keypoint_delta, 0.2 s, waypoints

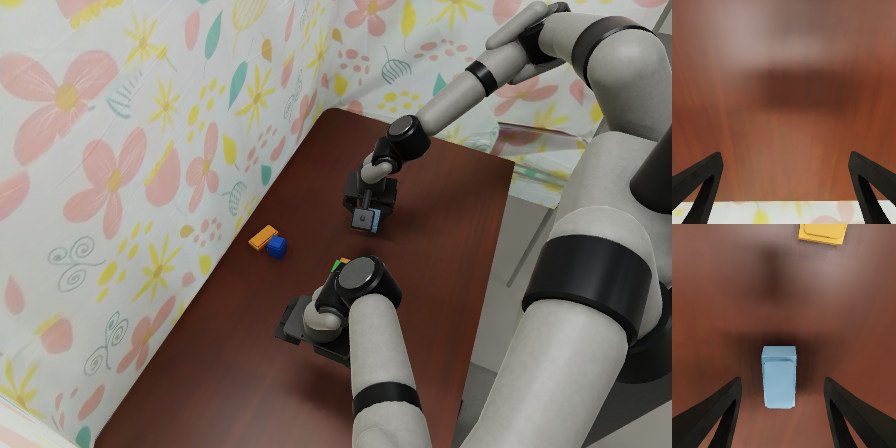R 72 866 661, 1 100 -1, -98 1 22, 59. L -18 759 308, 0 100 -2, 91 -1 -40, 89. Camera 930, 0 81 59, 100 0 0

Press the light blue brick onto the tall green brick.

R505508511503501502493499502
